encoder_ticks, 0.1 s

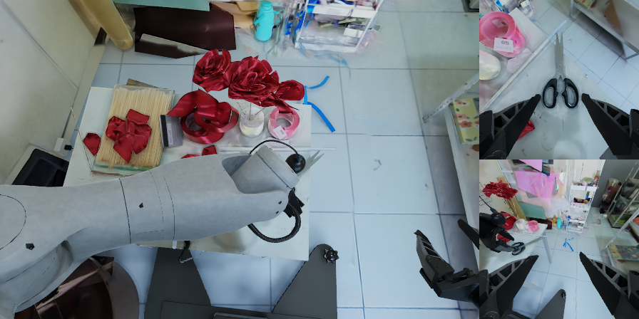R joints -120 -79 124 -134 -3 48 51, 357 -299 204, 78 23 -58, 27 -96 -2, 82. L joints 22 -70 11 -82 -104 44 32, 443 -36 44, 23 -22 -95, -68 -73 0, 81. Camera 269 41 734, 32 3 -95, 11 -99 1
688,1145,3464,529,2013,2592,2630,82,2294,1257,2175,1115,862,2550,2411,81

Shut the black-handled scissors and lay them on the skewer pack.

688,1145,3464,529,2013,2592,2630,82,2297,1249,2179,1130,869,2546,2402,82
